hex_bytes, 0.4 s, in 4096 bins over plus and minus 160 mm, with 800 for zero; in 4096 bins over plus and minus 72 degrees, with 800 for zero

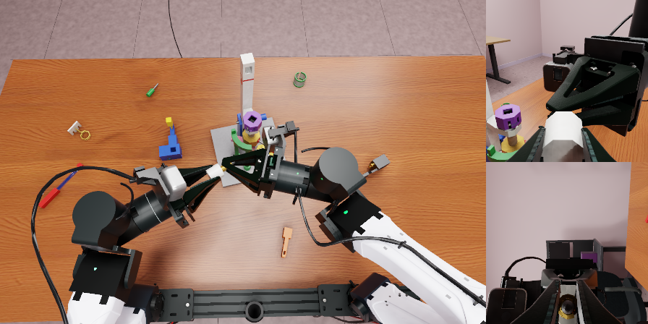R -23 480 189, -97 0 22, -1 100 -4, 12. L -55 479 168, 85 2 53, 53 -1 -85, 23. Camera 795, 1 93 38, 100 -1 0

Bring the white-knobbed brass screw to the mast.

8237C37FF80D81581F8737FE7F88008037FF7FDFFF
